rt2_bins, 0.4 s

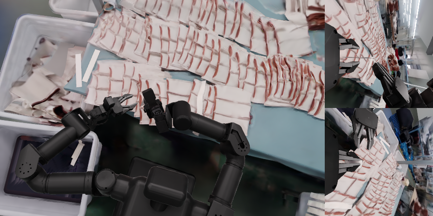R 410 191 323, 49 48 -72, 70 -72 0, 9. L 392 274 276, 68 -64 -36, -68 -73 0, 41. Camera 151 39 1454, 21 6 -98, 31 -95 0

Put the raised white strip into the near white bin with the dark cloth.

0 127 131 128 127 129 129 255 145 109 127 126 127 123 158
